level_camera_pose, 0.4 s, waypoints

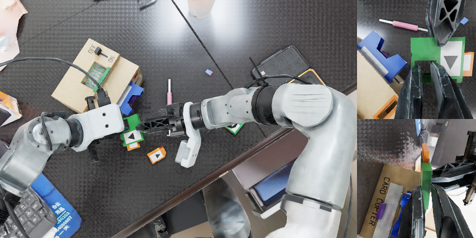R -80 613 109, -94 32 -13, -30 -94 -16, 8. L -119 615 113, 62 75 24, 27 8 -96, 8. Camera 720, -1 98 20, 100 1 0
R480653277406532487470406484008 L470654278562575524527508404008

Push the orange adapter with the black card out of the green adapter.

R481650278428564472436424489000 L469649276565568534544503410038
